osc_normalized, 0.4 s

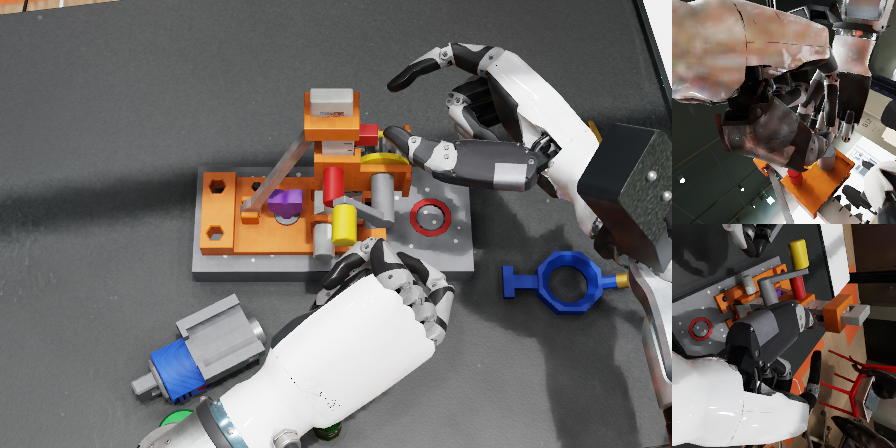R 413 -49 193, 23 96 -16, 97 -23 3, 30, tips 11 83 183, 0 127 183, -11 82 116, -28 85 117, -46 87 119. L 328 -37 141, 86 -36 -36, 19 88 -44, 6, tips 6 -91 180, -4 -115 176, -16 -83 118, -33 -83 117, -51 -87 118. Camera 94 36 769, 39 -5 -92, -14 -99 0

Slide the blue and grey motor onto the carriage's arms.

[0.000, 0.000, 0.000, 0.000, 0.000, 0.000, 0.24, 0.000, 0.000, 0.000, 0.000, 0.000, 0.000, 0.000, 0.000, 0.000, 0.000, 0.000, 0.000, 0.000, 0.000, 0.000, -0.108, 0.163, 0.110, -0.269, 0.251, 0.191, 0.89, 0.000, 0.000, 0.000, 0.000, 0.000, 0.000, 0.000, 0.000, 0.000, 0.000, 0.000, 0.000, 0.000, 0.000, 0.000]
